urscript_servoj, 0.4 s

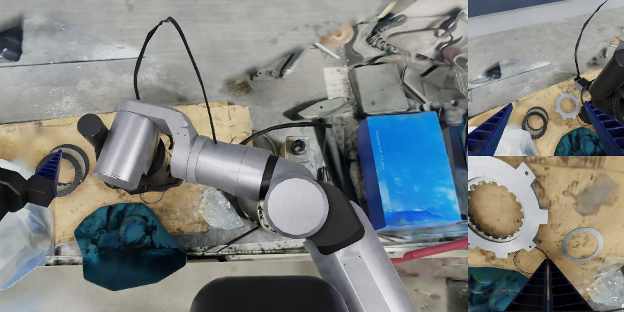R joints -111 -1 80 -49 -100 84 -27, 336 148 19, 3 1 -100, 18 -98 0, 5. L joints 66 79 102 -139 108 50 73, 347 310 291, 80 -24 -56, -28 -96 1, 103. Camera 145 6 944, 27 -1 -96, -2 -100 0
servoj([-1.9356, -0.0182, 1.3891, -0.8608, -1.7501, 1.4610, -0.4769]) # right
rq_move(243) # right
servoj([1.1603, 1.3794, 1.7765, -2.4290, 1.8863, 0.8707, 1.2702]) # left
rq_move(0) # left

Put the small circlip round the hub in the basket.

servoj([-1.9467, -0.0224, 1.3838, -0.8616, -1.7576, 1.4707, -0.4771]) # right
rq_move(255) # right
